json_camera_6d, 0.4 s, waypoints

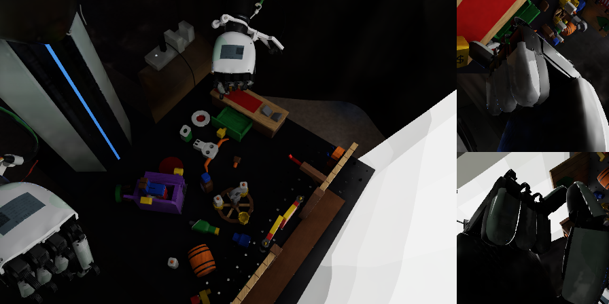R -202 158 427, 53 42 73, -72 -23 65, 0, tips 39 84 66, 39 59 69, 24 75 5, 40 72 -8, 55 71 -20. L -3 -166 781, -34 38 86, -9 90 -43, 17, tips 19 -93 79, 18 -49 81, 14 -73 18, 31 -74 7, 48 -74 -3. Camera 665, 0 -48 -88
{"right": {"position": [-0.202, 0.158, 0.427], "rotation": [-0.444, 0.877, -0.185, -0.723, -0.228, 0.652], "gripper": 0.000, "thumb": [0.039, 0.084, 0.066], "index": [0.039, 0.059, 0.069], "middle": [0.024, 0.075, 0.005], "ring": [0.040, 0.072, -0.008], "little": [0.055, 0.071, -0.020]}, "left": {"position": [-0.003, -0.166, 0.781], "rotation": [0.937, 0.227, 0.266, -0.094, 0.896, -0.434], "gripper": 0.017, "thumb": [0.019, -0.093, 0.079], "index": [0.018, -0.049, 0.081], "middle": [0.014, -0.073, 0.018], "ring": [0.031, -0.074, 0.007], "little": [0.048, -0.074, -0.003]}}

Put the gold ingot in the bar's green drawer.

{"right": {"position": [-0.202, 0.158, 0.427], "rotation": [-0.445, 0.876, -0.185, -0.722, -0.229, 0.653], "gripper": 0.000, "thumb": [0.039, 0.084, 0.066], "index": [0.039, 0.059, 0.069], "middle": [0.024, 0.075, 0.005], "ring": [0.040, 0.072, -0.008], "little": [0.055, 0.071, -0.020]}, "left": {"position": [-0.003, -0.169, 0.777], "rotation": [0.937, 0.227, 0.266, -0.095, 0.897, -0.432], "gripper": 0.000, "thumb": [0.019, -0.094, 0.079], "index": [0.018, -0.049, 0.081], "middle": [0.014, -0.073, 0.018], "ring": [0.031, -0.074, 0.007], "little": [0.048, -0.074, -0.003]}}
